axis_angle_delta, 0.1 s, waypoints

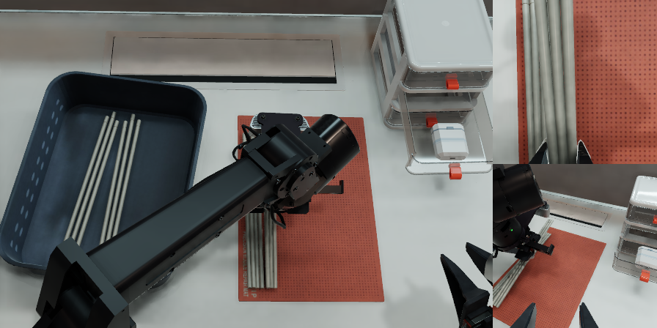R 247 -263 219, 86 39 -32, 41 -91 -1, 27. L 411 -79 44, 39 4 -92, 1 -100 -3, 18. Camera 4 0 861, 49 -5 -87, -2 -100 5

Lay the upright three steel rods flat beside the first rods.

right position: 0.0 0.0 0.1; rotation: 0.80 -0.18 -0.57 0.4; gripper: 2.8
left position: 0.3 -0.4 -1.3; rotation: -0.44 -0.22 -0.87 1.7; gripper: 0.0
